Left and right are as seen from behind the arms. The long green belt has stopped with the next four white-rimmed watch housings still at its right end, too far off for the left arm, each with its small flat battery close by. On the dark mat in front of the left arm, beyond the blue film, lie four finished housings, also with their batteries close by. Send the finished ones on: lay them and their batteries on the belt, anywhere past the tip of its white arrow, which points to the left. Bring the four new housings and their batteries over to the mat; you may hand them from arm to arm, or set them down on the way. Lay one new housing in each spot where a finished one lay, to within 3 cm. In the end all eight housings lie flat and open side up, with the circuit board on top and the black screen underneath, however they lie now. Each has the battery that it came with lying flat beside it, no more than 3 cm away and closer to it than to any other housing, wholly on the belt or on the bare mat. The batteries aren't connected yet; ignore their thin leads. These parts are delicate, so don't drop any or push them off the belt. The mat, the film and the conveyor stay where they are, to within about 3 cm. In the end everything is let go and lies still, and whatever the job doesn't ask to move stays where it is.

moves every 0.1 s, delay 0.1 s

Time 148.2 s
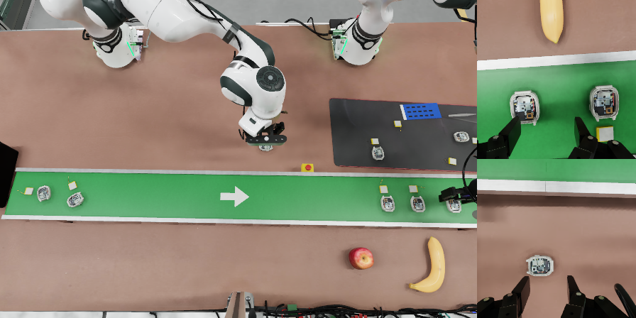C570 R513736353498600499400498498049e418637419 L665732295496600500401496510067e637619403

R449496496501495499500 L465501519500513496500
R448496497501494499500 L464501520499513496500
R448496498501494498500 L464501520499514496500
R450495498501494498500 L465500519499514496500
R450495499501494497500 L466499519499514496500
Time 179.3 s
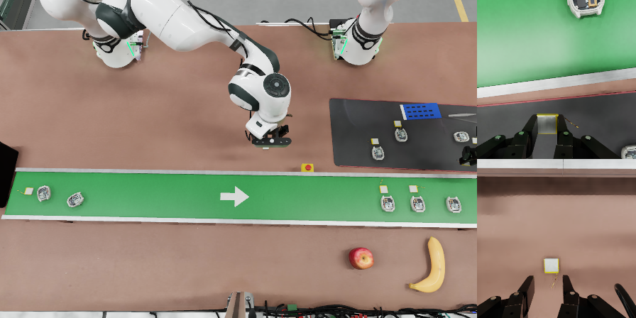C570 R520747356499600501400499500038e423646419 L691737327497600498401497514026e643607418

L479486474503494497490
L479490471503493497490
L481494471503494497490
L482502469502494497490
L484508470502494497490
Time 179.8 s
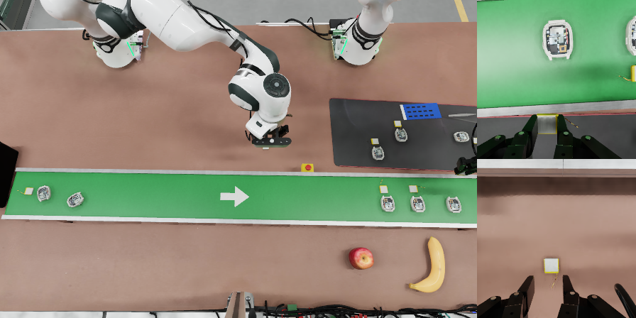C570 R520747356499600501400499500038e423646419 L680732316497600498400497507026e640608416

L488510474502494497490
L494515482502494497490
L500516488502495498490
L504516493502496498490
L506512494501497498490
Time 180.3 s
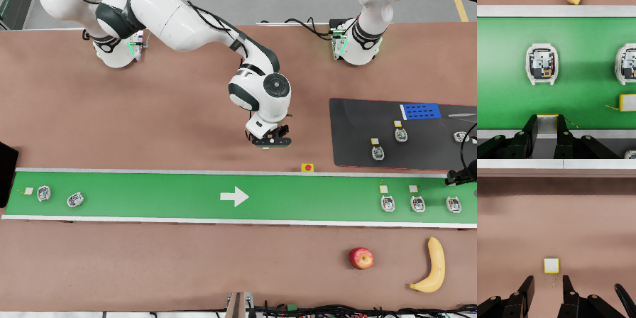C570 R520747356499600501400499500038e423646419 L674737310497600499400497502026e638612410

L506509492501497498490
L506507490500498498490
L505506489500498498490
L505506489500498498490
L504505489500498498490
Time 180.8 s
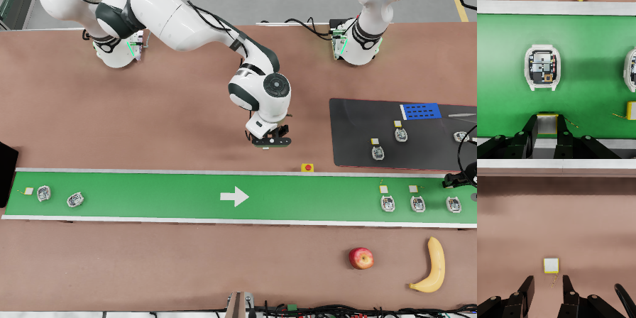C570 R520747356499600501400499500038e423646419 L674741309497600501400497501026e639615408

L504504488
L504502490
L504501492
L504500494
L503499495
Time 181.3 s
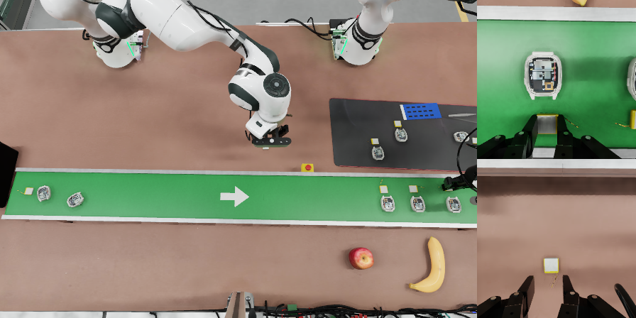C570 R520747356499600501400499500038e423646419 L674742307497600501400497501026e639617406

L503499496
L503499497
L503500498
L503500500
hold
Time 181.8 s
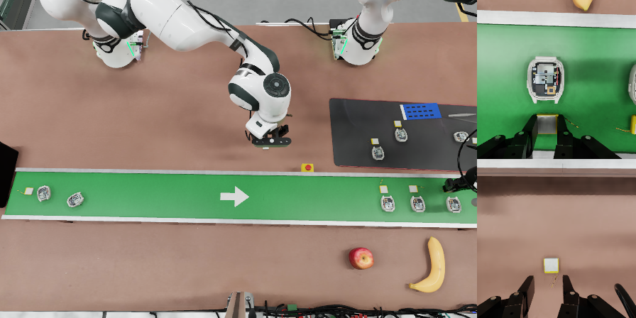C570 R520747356499600501400499500038e423646419 L675742305498600500400498499026e639617405

hold
hold
hold
hold
L499500501500500500514
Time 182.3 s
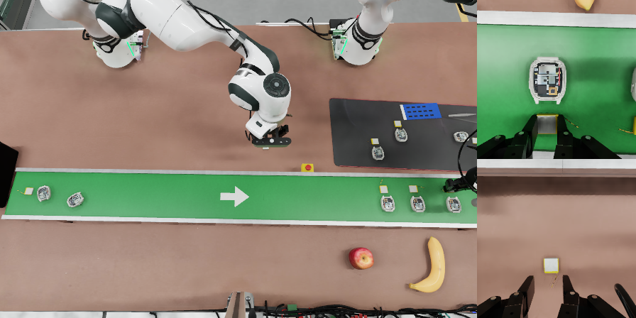C570 R520747356499600501400499500038e423646419 L675742305499600500400499499026e639617405

L499500501500500500514
L499500501500500500514
L500500501500500500507
hold
hold
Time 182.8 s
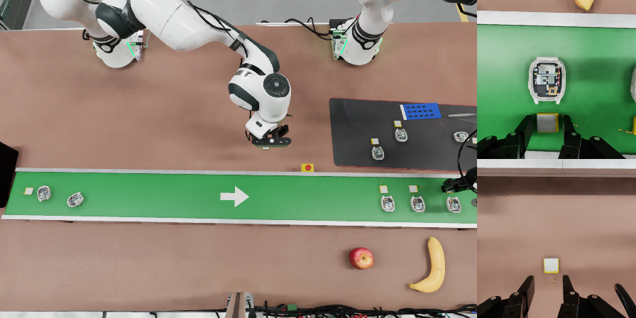C570 R520747356499600501400499500038e423646419 L675742305499600500400499499040e639617405

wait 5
R500493500 L500493501
R500486500 L500486501
R495475499500501500500 L495475503
R490467498500503501500 L490465504
R476469494500506501528 L476466509499500500509
R464475491500507501528 L463471513499500500509
R460484491501507501527 L459480516500500500508
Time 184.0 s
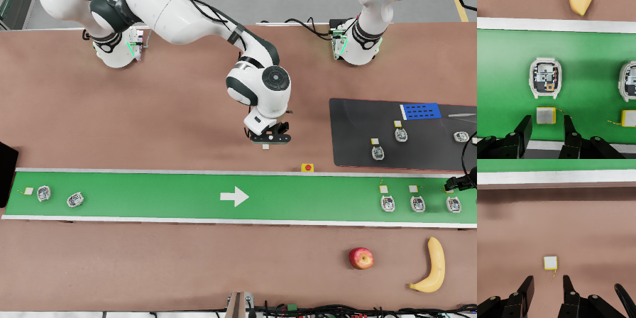C570 R518738355499600499400499503045e420641419 L673735305499600500400499499045e638615408

R456491489501507500514 L455489521
R456496488500507499500 L455493523
R457498488500507499500 L457495523
R456499489500507499500 L457495522
R456497489499507498500 L457495522
